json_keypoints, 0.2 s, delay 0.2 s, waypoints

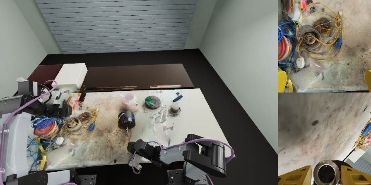R 176 1 44, 48 62 -62, -4 72 69, 31. L 279 354 316, 47 1 -88, -1 -100 -2, 93. Camera -88 -46 847, 67 -2 -75, -5 -100 -1
{"right": {"points": [119.4, -73.8, 118.6, 177.5, -17.3, 26.4, 175.5, 19.4, 61.7]}, "left": {"points": [222.3, 353.2, 421.6, 278.2, 297.7, 314.9, 279.5, 410.7, 316.7]}}

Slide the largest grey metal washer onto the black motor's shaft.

{"right": {"points": [138.9, -61.5, 129.5, 202.8, -0.8, 44.7, 200.6, 31.1, 78.8]}, "left": {"points": [222.2, 353.2, 421.7, 278.2, 297.7, 315.1, 279.5, 410.6, 316.7]}}
